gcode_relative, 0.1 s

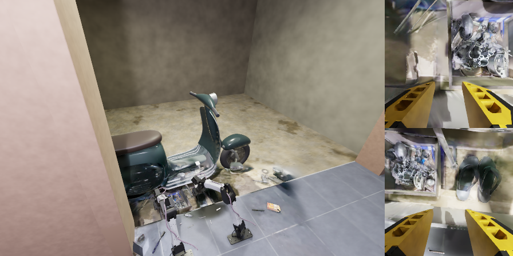R 436 -46 279, 39 3 -92, 12 -99 2, 56. L 467 314 199, 39 2 -92, 6 -100 0, 46. Camera -652 376 1635, 83 -28 -49, -32 -95 0

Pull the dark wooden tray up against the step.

T1 G91 G1 X13.4 Y12.9 Z-21.9 A0.1 B0.0 C0.3 S46.5
T2 G91 G1 X2.7 Y-0.1 Z-9.8 A0.0 B0.1 C0.0 S43.6
